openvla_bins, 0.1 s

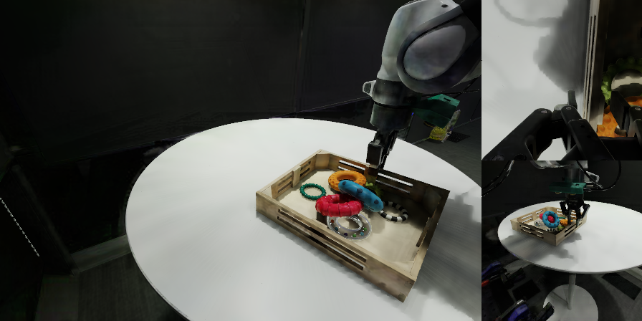R 340 19 580, 6 87 50, -70 39 -59, 40. Camera 369, -4 -87 -49

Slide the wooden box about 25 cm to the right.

128 128 128 128 128 128 0
